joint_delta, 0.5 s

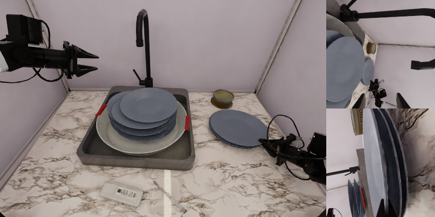R joints -22 102 17 53 -48 67, 338 -405 48, 81 47 -34, -31 -16 -94, 3. L joints -6 96 88 -20 45 -68, 452 236 321, 55 -77 -32, 17 -28 95, 38. Camera -79 1 563, 77 -1 -64, 0 -100 2

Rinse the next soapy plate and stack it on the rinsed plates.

R498499501509496500497 L501503500501502501500
